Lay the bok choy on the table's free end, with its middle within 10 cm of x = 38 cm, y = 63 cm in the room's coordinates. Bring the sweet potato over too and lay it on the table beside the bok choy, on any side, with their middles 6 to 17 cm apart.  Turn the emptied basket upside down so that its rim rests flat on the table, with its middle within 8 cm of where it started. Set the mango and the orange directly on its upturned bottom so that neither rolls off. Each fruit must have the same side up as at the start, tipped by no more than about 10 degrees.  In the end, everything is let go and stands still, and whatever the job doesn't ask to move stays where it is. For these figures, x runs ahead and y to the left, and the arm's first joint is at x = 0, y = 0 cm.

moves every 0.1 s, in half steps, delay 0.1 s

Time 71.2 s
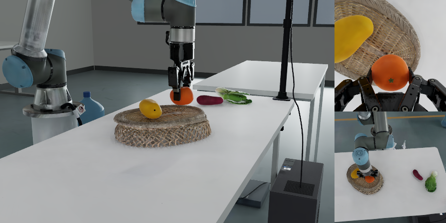C514 R511567552500600500457500410070

hold
R500506500
R500508500
R500512500
R500512500
R500512500499500503490
R500510500
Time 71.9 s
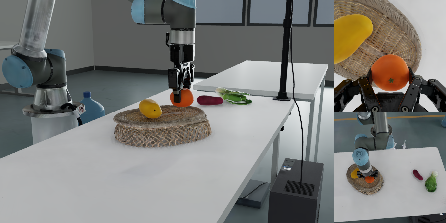C514 R511568552500600500457500410070

R498506501
R500506500
R500506500
R500506500
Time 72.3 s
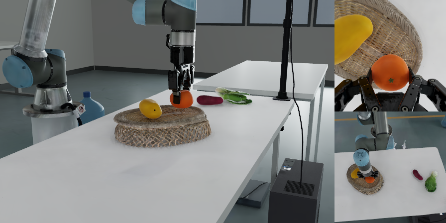C514 R511569552499600500457500410070

R500508500
R500508500
R500508500
R498508501
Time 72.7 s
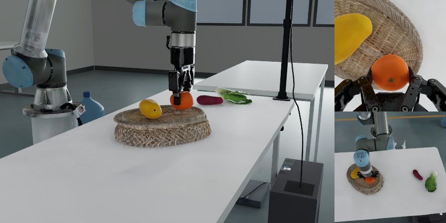C514 R511570552499600500457500410070

R500508500
R500508500
R500508500
R500506500
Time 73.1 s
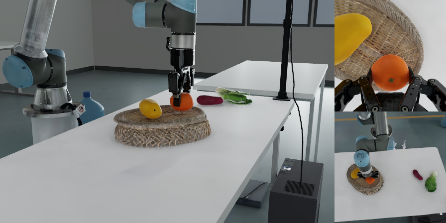C514 R511571552499600500457500410070

R500504500
hold
hold
hold
R500502500500500500518
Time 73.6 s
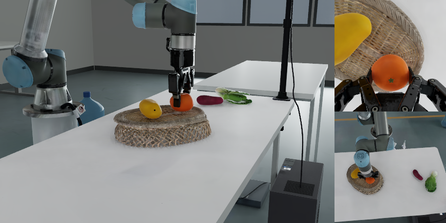C514 R511572552499600500457500410070

R500500500500500500518
R500500500500500500518
R500500500500500500515
hold
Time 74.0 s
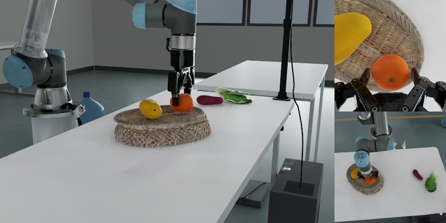C514 R511572552499600500457500410087

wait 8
R500482500
R501462502
R501428502
R501408502
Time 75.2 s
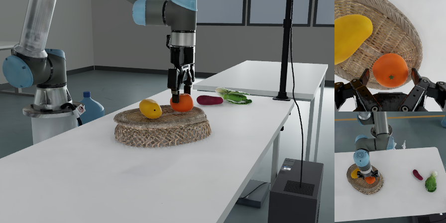C514 R511568552499600500457500410087

R500396500
R500398500501502497500
R500416500
R500432500
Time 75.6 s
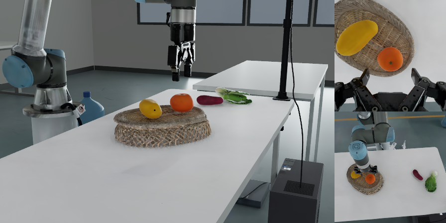C514 R511551552500600500456500410087

R500464500
R500480500
hold
hold
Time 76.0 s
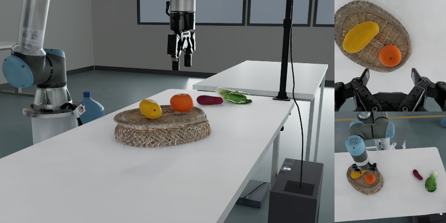C514 R511545552500600500456500410087

hold
hold
hold
hold
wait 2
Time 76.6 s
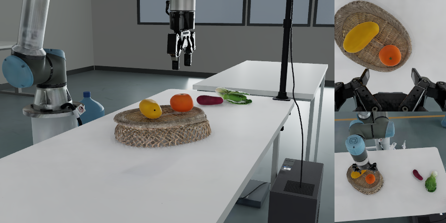C514 R511544552500600500456500410087

hold
hold
hold
hold
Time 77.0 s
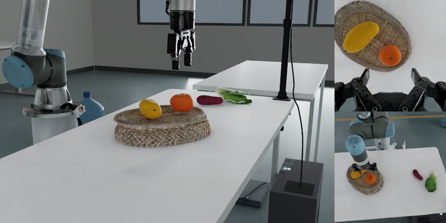C514 R511544552500600500456500410087

hold
hold
hold
hold
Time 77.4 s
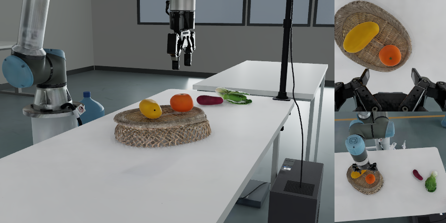C514 R511544552500600500456500410087

hold
hold
hold
hold
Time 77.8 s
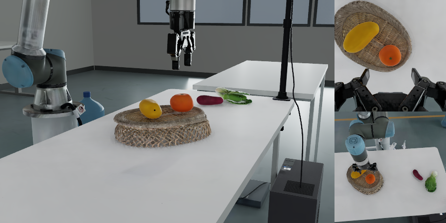C514 R511544552500600500456500410087

done
